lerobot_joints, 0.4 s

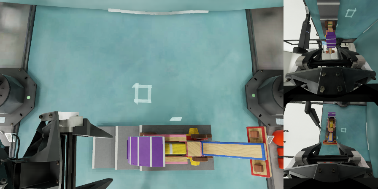R joints 65 -32 9 147 -90 -126, -160 -261 387, -5 63 -78, 100 6 -1, 65. L joints -35 -8 0 27 66 140, -170 67 331, 5 -65 -76, 100 4 4, 66. Camera -131 8 668, 21 -1 -98, 0 -100 1
{"right_j1.pos": 64.5, "right_j2.pos": -32.1, "right_j3.pos": 9.4, "right_j4.pos": 146.7, "right_j5.pos": -90.3, "right_j6.pos": -126.1, "right_grip.pos": 98, "left_j1.pos": -34.6, "left_j2.pos": -7.7, "left_j3.pos": 0.2, "left_j4.pos": 26.9, "left_j5.pos": 66.2, "left_j6.pos": 139.7, "left_grip.pos": 99}

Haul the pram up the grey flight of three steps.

{"done": true}
